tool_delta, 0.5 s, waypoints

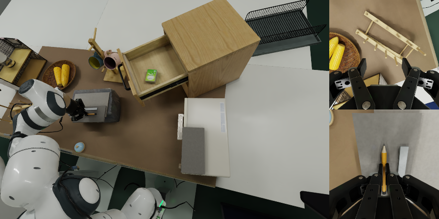R -579 775 280, 3 100 0, 2 0 100, 8. L -1035 619 363, 1 100 0, -64 0 -77, 70. Camera 921, -14 93 34, 99 15 0

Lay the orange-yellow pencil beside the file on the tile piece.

R501495500500503501492 L500500500500500500499
